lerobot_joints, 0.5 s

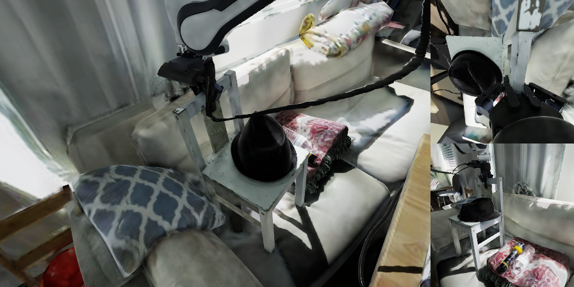R joints 10 50 3 -71 -8 115 105, 709 143 425, -10 -7 -99, 100 -1 -10, 19. Camera 272 573 842, 51 -51 -69, -75 -66 -6
{"j1.pos": 10.3, "j2.pos": 50.3, "j3.pos": 3.3, "j4.pos": -71.2, "j5.pos": -7.6, "j6.pos": 114.9, "j7.pos": 105.3, "grip.pos": 22}

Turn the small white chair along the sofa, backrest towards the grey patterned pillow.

{"j1.pos": 10.5, "j2.pos": 42.0, "j3.pos": 3.7, "j4.pos": -78.0, "j5.pos": -7.8, "j6.pos": 113.0, "j7.pos": 106.0, "grip.pos": 0}
